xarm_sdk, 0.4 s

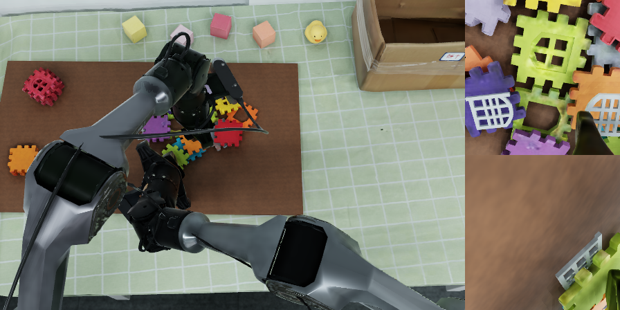R 334 138 32, 72 -1 -69, 61 49 63, 0. L 384 89 63, -2 1 -100, -90 -43 1, 30. Camera -3 24 971, 34 -1 -94, -2 -100 0
right.set_servo_cartesian([334.1, 138.3, 32.5, 137.8, 21.2, 110.7])
right.set_gripper_position(0)
left.set_servo_cartesian([384.2, 89.3, 62.5, 179.4, 1.0, -64.5])
left.set_gripper_position(256)

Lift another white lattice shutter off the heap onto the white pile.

right.set_servo_cartesian([332.1, 134.5, 24.7, 139.6, 21.5, 111.1])
left.set_servo_cartesian([394.5, 108.6, 70.7, 179.4, 1.0, -61.2])
left.set_gripper_position(161)
